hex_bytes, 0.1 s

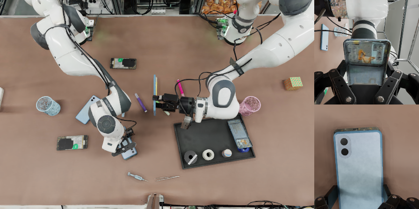R -202 1055 171, 0 100 0, -89 0 -46, 77. L -26 773 293, -99 0 14, 0 -100 0, 78. Camera 1063, -1 94 34, 100 1 0

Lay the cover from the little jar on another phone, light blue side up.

7EF8058008008007E766C800800800800800800675
